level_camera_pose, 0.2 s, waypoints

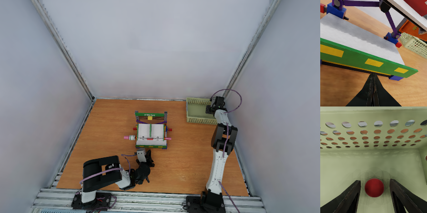R 413 865 675, 9 76 65, 99 0 -14, 42. L -64 846 316, 27 25 93, 87 -48 -12, 0. Camera 895, 0 77 63, 100 0 0
R603716419509576565599500486042 L484711329527525593587452488000

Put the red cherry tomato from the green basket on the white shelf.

R603720419509577564599500486042
